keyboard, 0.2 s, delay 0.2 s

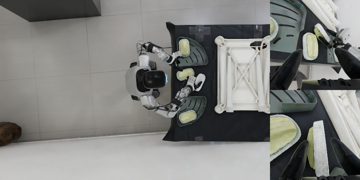R 394 1931 27, 63 61 48, 77 -52 -36, 52. L 258 1864 138, 77 51 -38, 12 -70 -70, 77. Camera 1987, -4 100 -2, 100 4 0

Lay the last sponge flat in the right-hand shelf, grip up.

R> d1 r1 x42
